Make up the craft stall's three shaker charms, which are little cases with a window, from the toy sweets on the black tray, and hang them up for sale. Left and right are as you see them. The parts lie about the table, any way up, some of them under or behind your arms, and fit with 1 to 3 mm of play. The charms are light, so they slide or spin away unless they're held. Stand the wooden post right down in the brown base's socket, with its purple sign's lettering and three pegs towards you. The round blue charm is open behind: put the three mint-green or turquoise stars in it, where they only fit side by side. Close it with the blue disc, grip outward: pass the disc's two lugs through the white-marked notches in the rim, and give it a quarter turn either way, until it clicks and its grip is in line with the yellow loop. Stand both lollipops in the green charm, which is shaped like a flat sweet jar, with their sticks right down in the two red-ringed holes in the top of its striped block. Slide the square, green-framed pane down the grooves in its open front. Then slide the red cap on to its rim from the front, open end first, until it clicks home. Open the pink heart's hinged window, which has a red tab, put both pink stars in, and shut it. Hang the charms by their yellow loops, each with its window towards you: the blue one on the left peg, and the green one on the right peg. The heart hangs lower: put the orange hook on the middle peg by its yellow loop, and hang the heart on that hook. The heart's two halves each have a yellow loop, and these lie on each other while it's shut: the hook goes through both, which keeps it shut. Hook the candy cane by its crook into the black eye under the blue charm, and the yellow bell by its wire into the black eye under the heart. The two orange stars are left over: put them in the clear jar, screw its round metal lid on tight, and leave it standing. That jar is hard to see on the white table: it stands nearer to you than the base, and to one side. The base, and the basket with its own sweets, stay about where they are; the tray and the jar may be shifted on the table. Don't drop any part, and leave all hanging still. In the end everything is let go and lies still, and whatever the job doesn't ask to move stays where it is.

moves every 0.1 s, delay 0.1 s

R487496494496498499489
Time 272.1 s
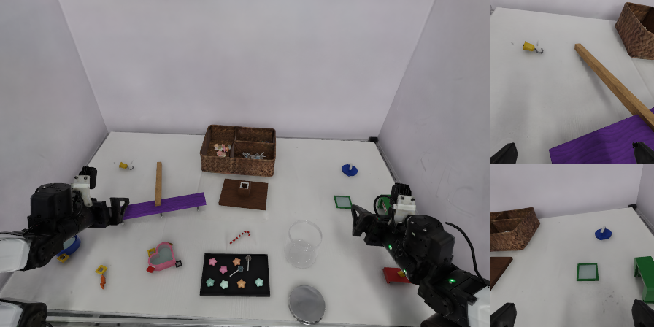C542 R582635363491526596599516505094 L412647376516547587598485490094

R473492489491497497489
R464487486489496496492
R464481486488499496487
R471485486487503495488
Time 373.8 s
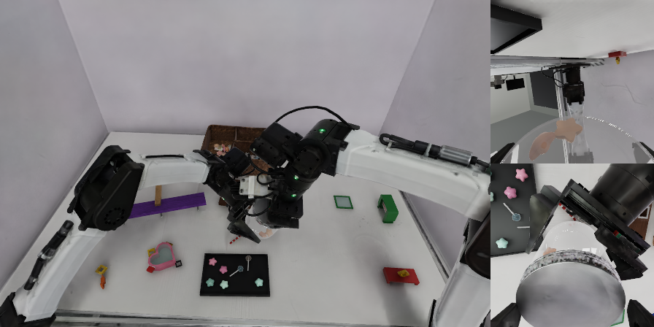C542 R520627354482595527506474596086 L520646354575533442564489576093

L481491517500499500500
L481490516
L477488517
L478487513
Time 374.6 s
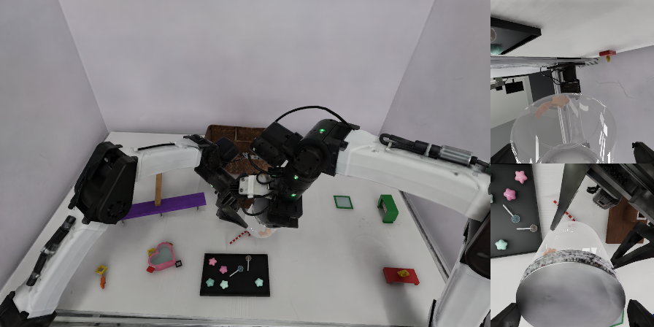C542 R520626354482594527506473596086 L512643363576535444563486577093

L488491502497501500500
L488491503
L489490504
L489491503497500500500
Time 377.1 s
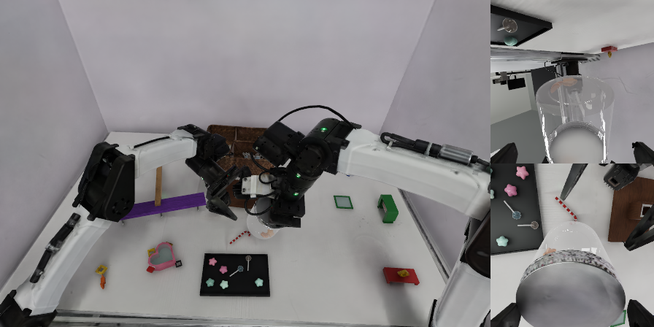C542 R525628356484596524506477597086 L505640366575534443564486576093

R548513506491498494490 L485482510524502501500
R542513502491496494490 L485478509525502501500
R542514501490495494490 L483475508525503501500
R543515501490495494490 L482476508525503502500
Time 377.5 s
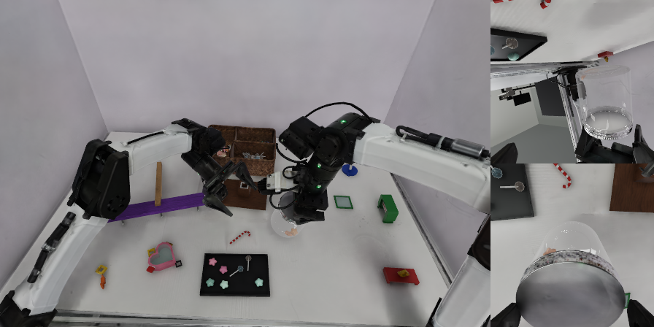C542 R538631360490598518506483598086 L502637369574543449565473571093

R542514500490495494490 L481482508524503503500
R544514500490496494490 L480484508524503504500
R544514499489495494490 L479483507524504504500
R542514498489495494490 L479483506523504505500
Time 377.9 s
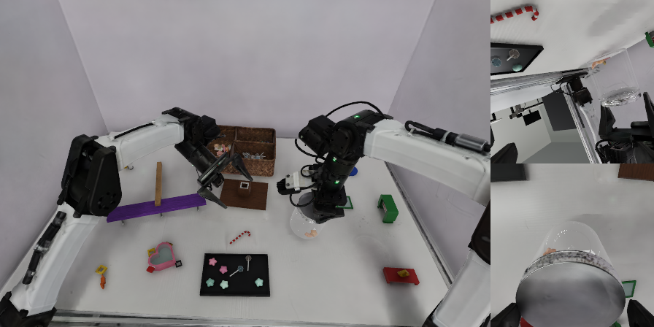C542 R551635363495599510504490599086 L499633372573552455567460563093

R540519498489495494490 L474483506525505506500
R537525497489495494490 L471482507528506507500
R526532494490496495490 L466481507530507508500
R515536493491496497490 L462481507531507509500
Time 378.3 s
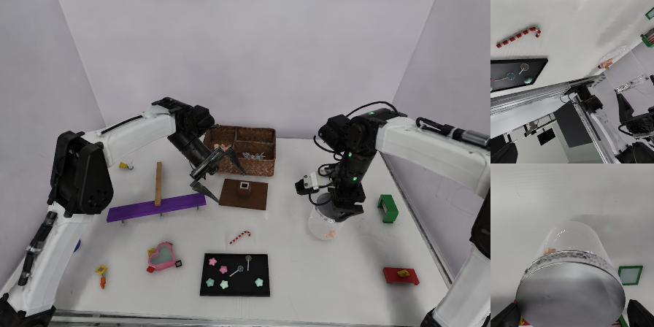C542 R563638365499600504503496600086 L493630375569563464571451550093

R505534494493497498490 L458485505531508510500
R501530497495498499490 L456489504530508512500
R499525498496499500490 L453492503530509513500
R500523498497499500490 L452493503530510513500
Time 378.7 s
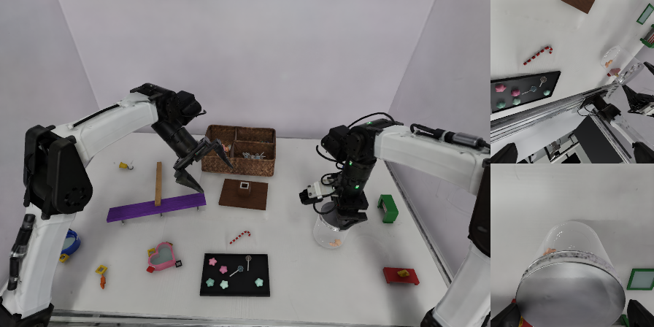C542 R564644364500600502501498600086 L483625375562574476578446532093

R500520497496499500490 L449494502530511514500
R501517496496499499490 L446494503530511515500
R501513496496499499490 L445495503529511516500
R501513495496500499490 L444497503529511517500
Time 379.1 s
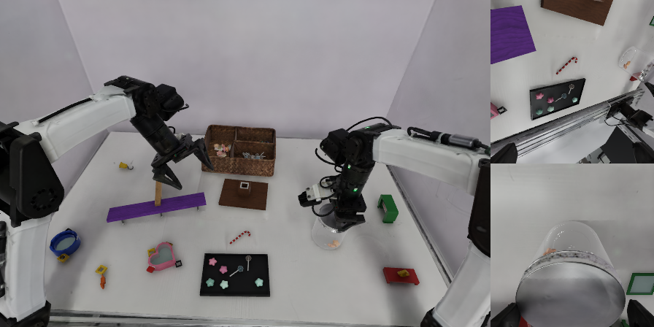C542 R564646365500600503500497600086 L469623374552584487585450513093

R502513494495500499490 L457498504523509514500
R502513494495500499490 L456500503522509514500
R501511495495500499490 L454501503521509515500
R501507496497500499490 L456503501519508514500
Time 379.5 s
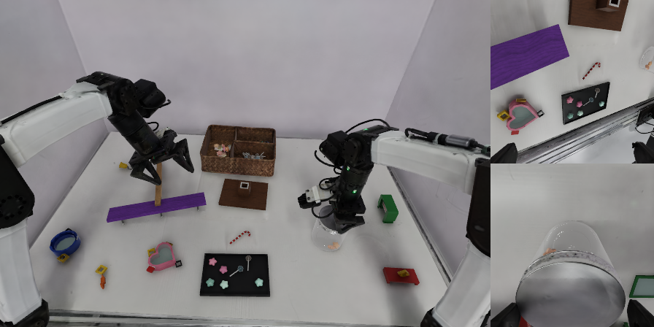C542 R564647364500600501500499600086 L459622373544590496590456499093

R501506497 L453499501520508515500
R501506497 L451498502520509515500
R501506497 L453500501518509515500
R501505497 L450501500518509516500
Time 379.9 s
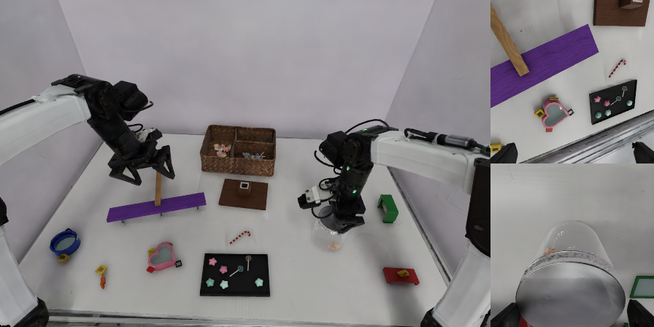C542 R564648364500600501500499600086 L445622371533594505594468485093

R501505497 L451502500517509517500
R501505497 L452503499516509517500
R501505497 L463501502514506514500
R501505497 L467502502512506513500
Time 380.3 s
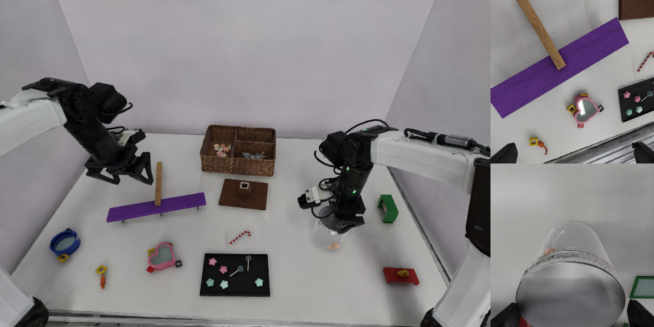C542 R564648364500600501500499600086 L433622369524596513595480476093

R501505497 L470503502511505513500
R501505497 L470504502510504512500
R501505497 L472502502510503511500
R501505497 L475501502509503510500
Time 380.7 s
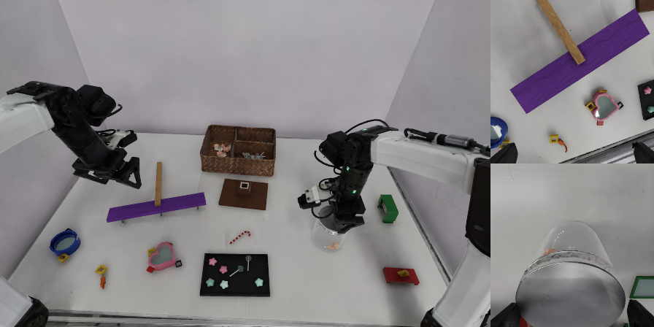C542 R564648364500600501500499600086 L427623368518597516595487470093

R501505497 L478501502508502510500
R501505497 L480501502508502509500
R501505497 L480502502507501509500
R501505497 L480502502507501508500
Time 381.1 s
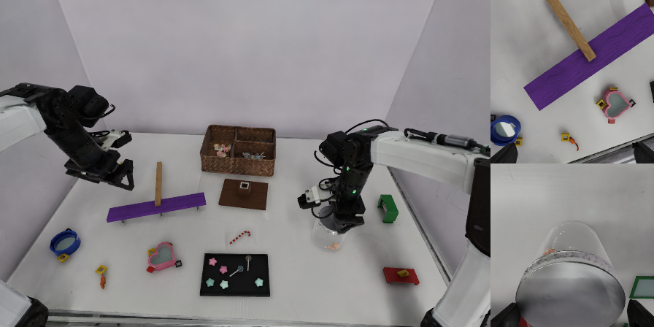C542 R564648364500600501500499600086 L424623367515597518594492467093

R501505497 L481501503507501508500
R501505497 L485501503507500507500
R501505497 L488501503506500507500
R501505497 L490501503506500506500
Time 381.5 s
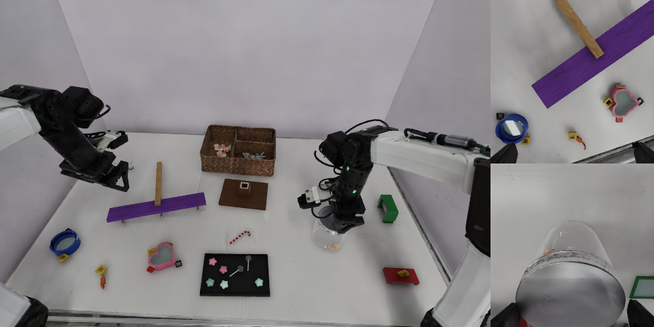C542 R564648364500600501500499600086 L422623367513597520594494466093

R501505497 L490501503505499505500
R501505497 L491501503505499505500
R501505497 L492500503504499504500
R501505497 L494500504503499503500
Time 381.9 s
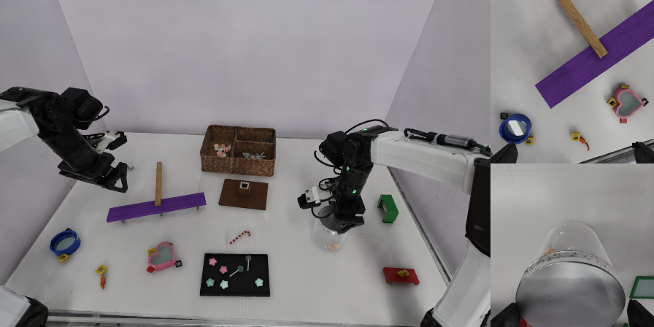C542 R564648364500600501500499600086 L420623367511597522594498466093

R501505497 L497501503
R501505497 L498502501
R501505497
R502505497
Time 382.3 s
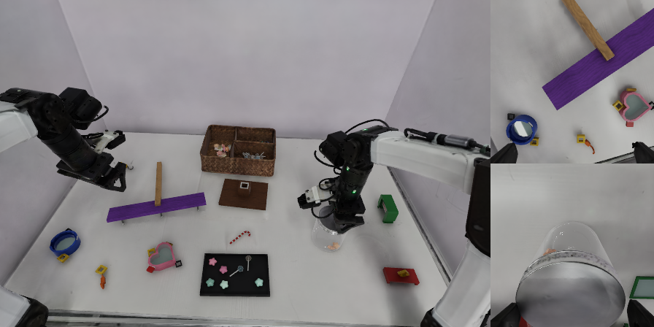C542 R564648364500600501500499600086 L419623368509597524594500466093

R501505497
R501505497
R502505497
R502505497
R501505496
R501505497
R502505497
R502505497
R501505497497500499514
R502505497497500499509
R502505497497500499508
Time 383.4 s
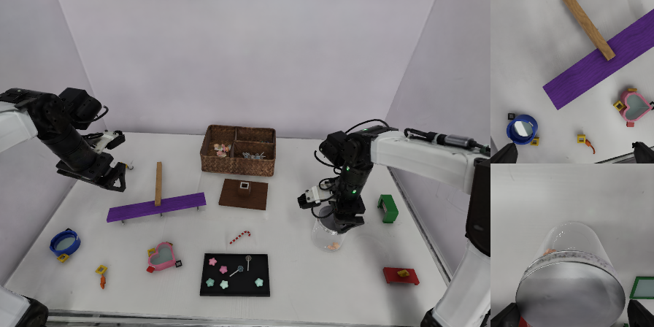C542 R564649364500600499500501600093 L419623368509597524594500466093

R502500498
R501494500
R500493500
R500493501
R500494501
R500494501
R500494502
R500495501
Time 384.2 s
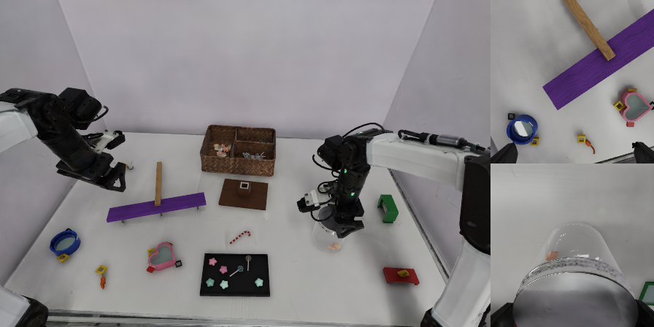C542 R564650364501600498500502600093 L419623368509597524594500466093

R500497501
R499498501
hold
hold
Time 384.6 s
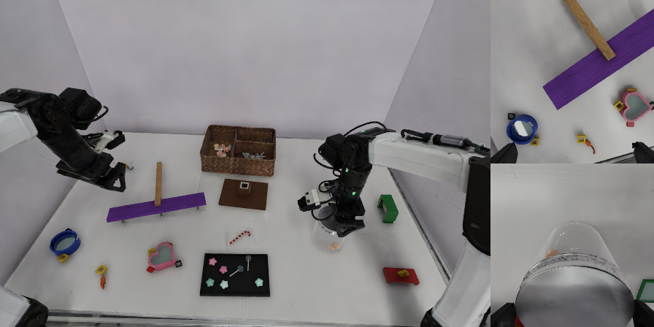C542 R564649364501600498500502600093 L419623368509597524594500466093

hold
R500493501
R499487501
R499480502
R500477501
R500471499
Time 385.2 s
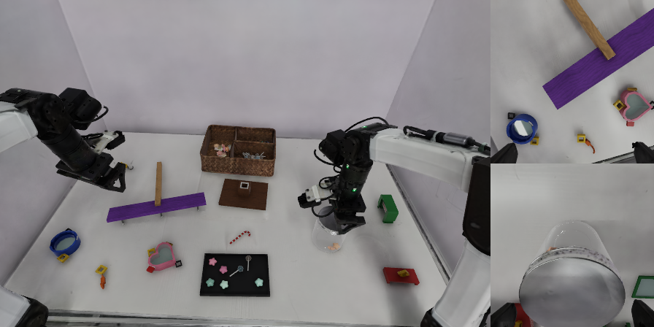C542 R564645364500600499500501600093 L419623368509597524594500466093

R501466498
R501474497
R502485496
R503496494
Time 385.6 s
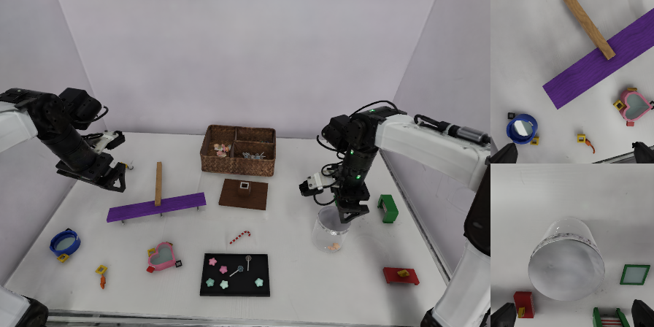C542 R564636365500600500500500600093 L419623368509597524594500466093

R502500496
hold
hold
hold
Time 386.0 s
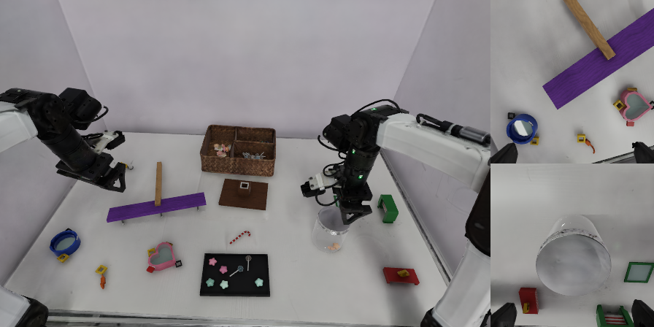C542 R564636364501600499500501600093 L419623368509597524594500466093

hold
L508509510504495500486
L515518519507489500485
L516519522507488500490
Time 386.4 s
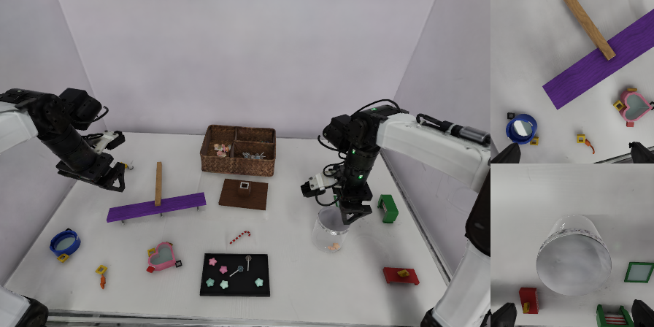C542 R564636364501600498500502600093 L419624368508597524595500468084

L520521530510484499485
L520523537512480499485
L516523533511482499490
L517525536512481499485
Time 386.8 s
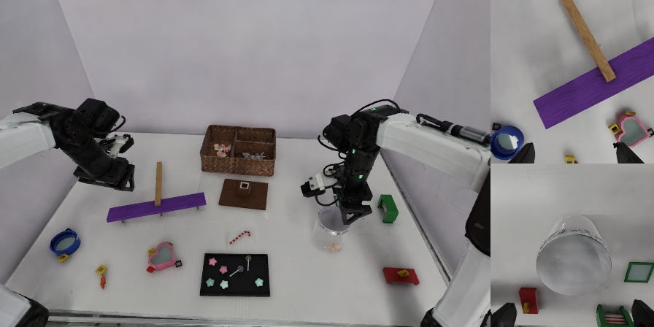C542 R564636364501600498500502600093 L425631373505595530598501479065

L518524539514479499485
L516519535513481499491
L517521535512481499484
L515519533512481499485
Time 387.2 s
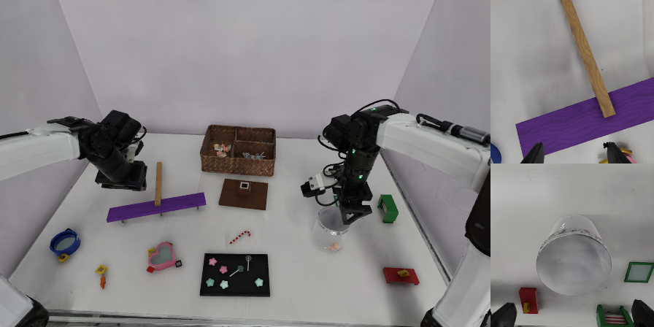C542 R564636364501600498500502600093 L429638380500593538600502495047

L515519533512481500490
L511514525510486500500
L509511522510487500492
L507507521510488500492
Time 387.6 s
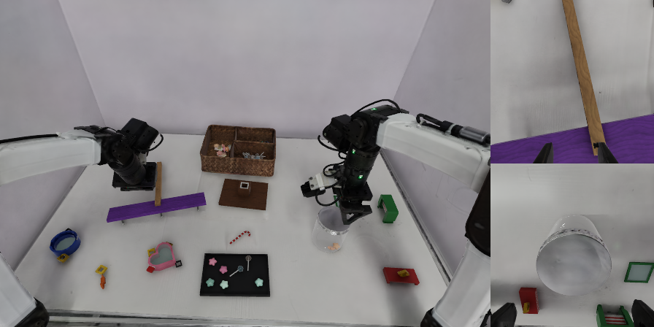C542 R564636364501600498500502600093 L433644386495590543600502508034

L508509520509489500495
L508512517507491501500
L507509516507492501500
L507505515507492501500
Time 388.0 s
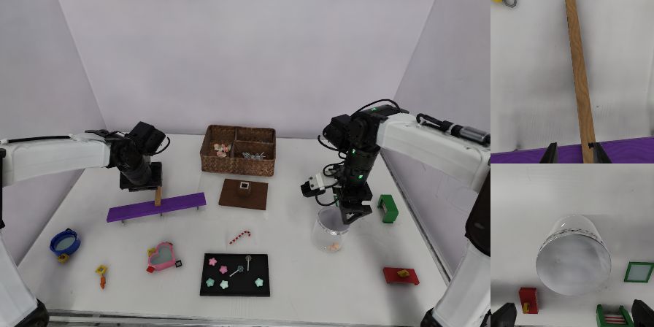C542 R564636364501600499500501600093 L435647390491588546599501516027

L507504515507493500500
L507504515507493500500
L507502515507494500500
L506500513507495501500
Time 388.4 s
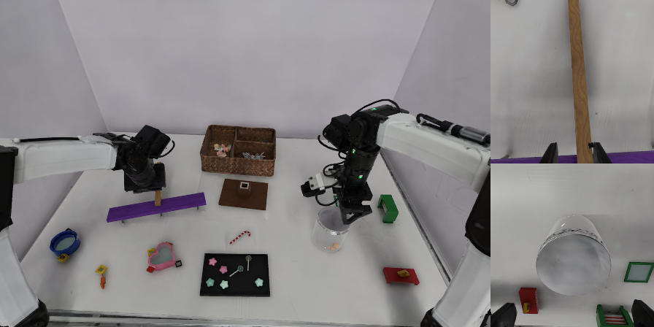C542 R564636364501600499500501600093 L435650392489587548598501522027

L506498512506496501500
L505497511506497501500
L504497511505498501500
L504496510505498501500
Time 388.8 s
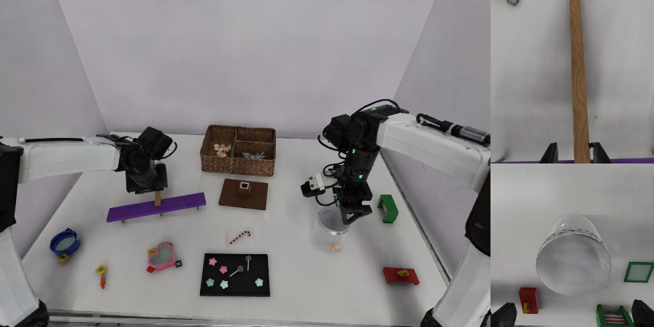C542 R564636364501600499500501600093 L436650392488587548597501523027

L504496510505498501500
L504496509504499500500
L504495508504499500500
L503494506503499499500
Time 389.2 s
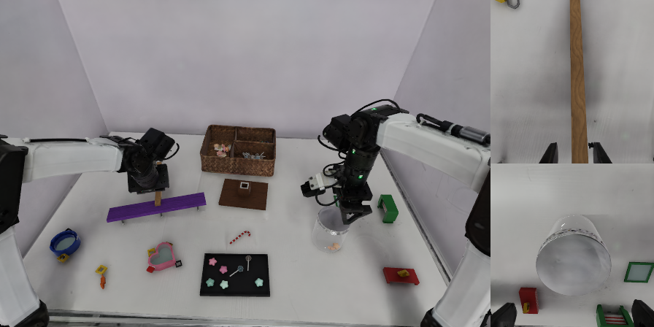C542 R564636364501600499500501600093 L436651394486585550597501524027

L502495504
L501498501
hold
hold
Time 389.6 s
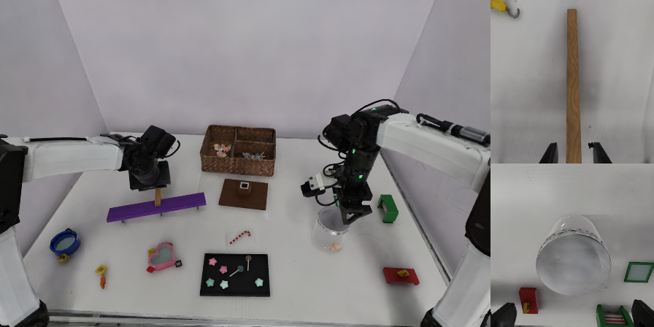C542 R564636364501600499500501600093 L437649395486584552597500525027

L499502499
L499501499
L500502499
L500501499
L499501499
L500501499
hold
L496510504
L493519508499499501500
L494519508
L494521509
L494518509
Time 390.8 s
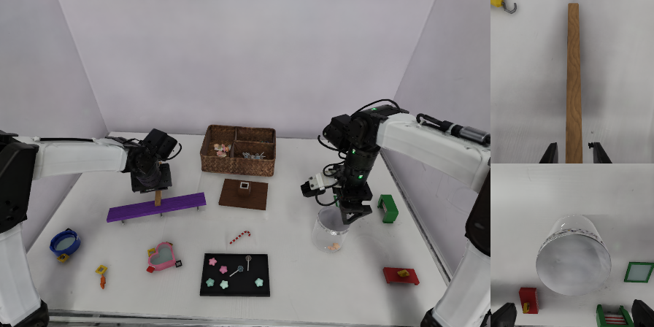C542 R564636364501600499500501600093 L436653396485585551596501526027

L495515508
L495517506
L496516504
L496516502
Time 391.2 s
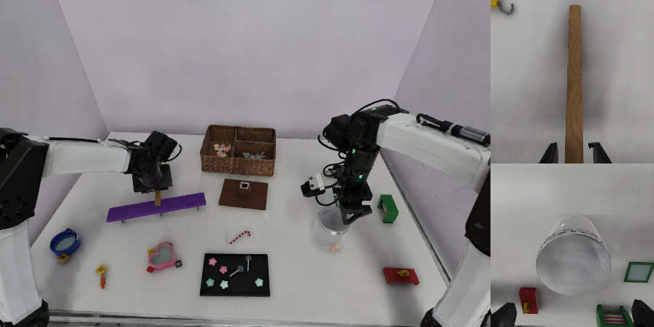C542 R564636364501600499500501600093 L436656399485584552596500527027

L496514500
L496515499
L496516499498502501500
L495517499497502501500
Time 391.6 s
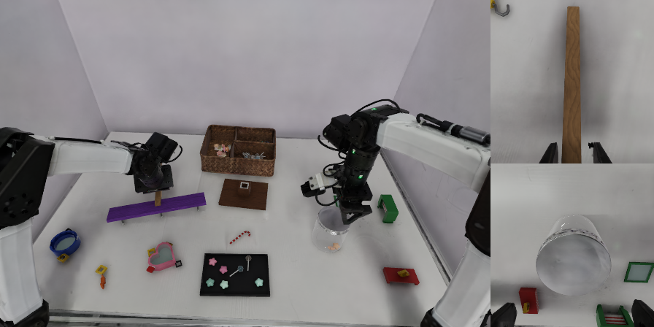C542 R564636364501600499500501600093 L436658401485584553596500527027

L495517498497502501500
L495514497498502501500
L497510497
L497508496
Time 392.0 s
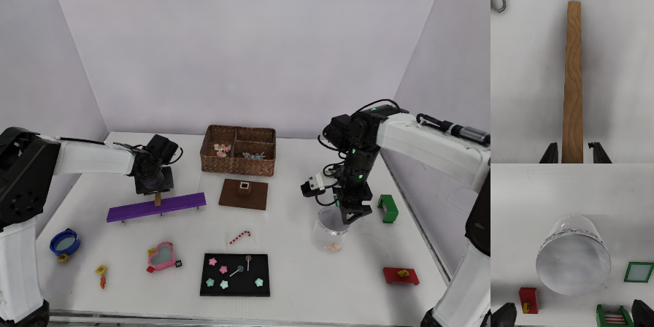C542 R564636364501600499500501600093 L436660402485584553596500527027

L496509495498502501500
L496509494497502501500
L496509494497502501500
L496509494497502501500
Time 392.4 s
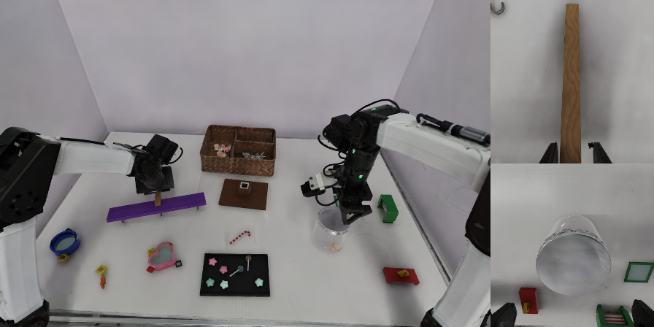C542 R564636364501600499500501600093 L436661402485584552596500527027

L496507496
L498504498
hold
hold
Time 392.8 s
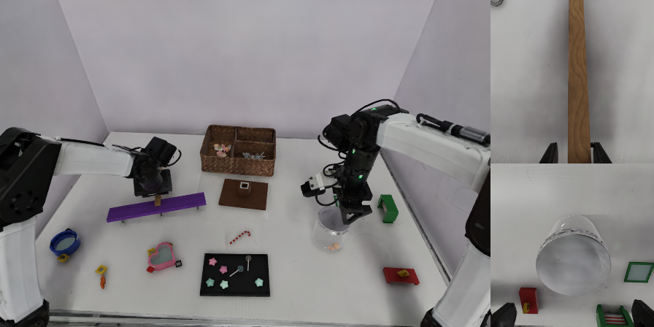C542 R564636364501600499500501600093 L435663401485585551597501525027

hold
hold
L500500499500499500473
L500500499500499500473
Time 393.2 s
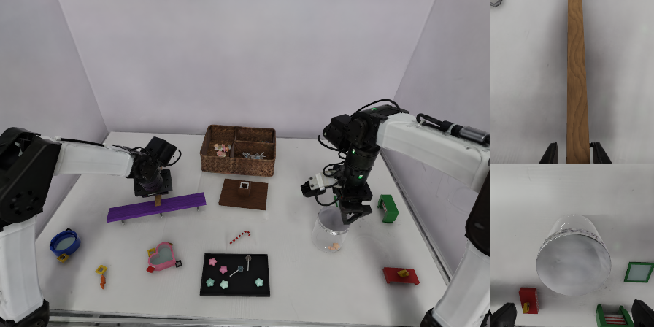C542 R564636364501600499500501600093 L435663401486585551597501525016

L500500499500499500485
L499501499500499500485
L499501499500500500485
L499490499
L499480499
L499471498
L499461498
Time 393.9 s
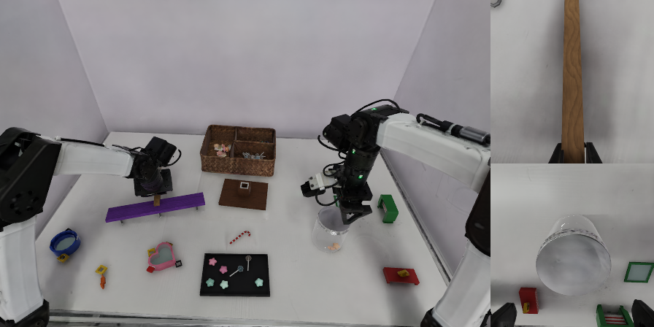C542 R564636364501600499500501600093 L435663401486585551597501525016

L500461500
L501463502
L503466505504500498490
L504467508506500497490
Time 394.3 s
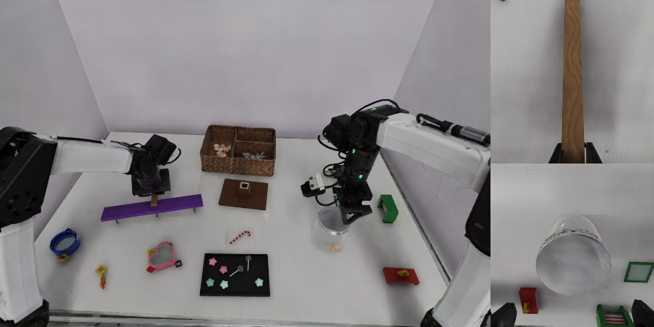C542 R564636364501600499500501600093 L434661398484587547597505525016

L504467508506500497490
L504468508506500497490
L505469509506500497490
L504477509506500497490
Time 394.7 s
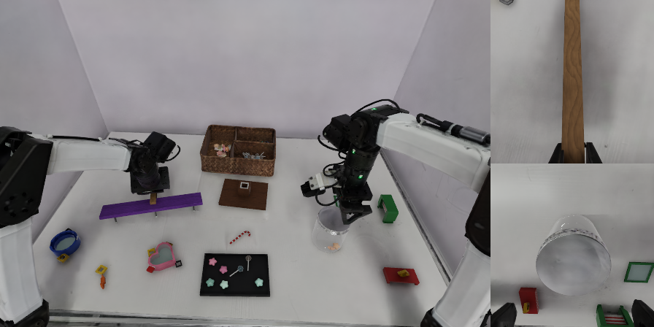C542 R564636364501600499500501600093 L434657399484587547597504525016

L503489505503500498490
hold
L500506500
L500506500
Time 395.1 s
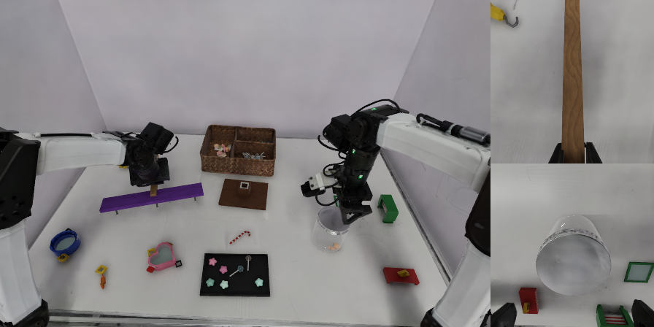C542 R564636364501600499500501600093 L435652401486585551597500525016

L500506500
L500506500
L500505500
L500505500
L500505500
L500505500
L500505500
R493498496506498500492 L510498491495501497490
R486495493512497499492 L520491481491502493490
R484494490515497499495 L525485476489502491490
R480490488519497500491 L530479470487502488490
R481488492522499501491 L532476465485502486490
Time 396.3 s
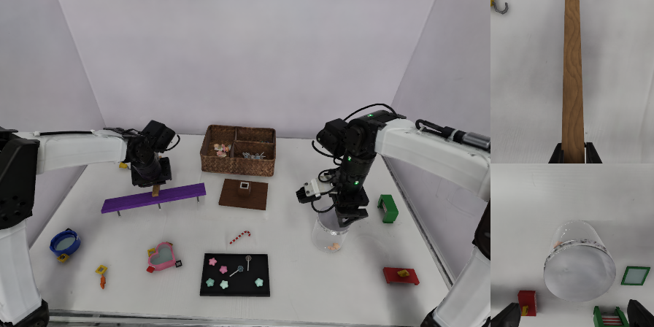C542 R560635360502600507494493600083 L440650397492589545597496524016

R485490496521501502494 L527477465485501487490
R484491497522502503491 L527473463485501487490
R483491498523503505491 L528470461484501486490
R484492498521503505494 L526471463485501487490
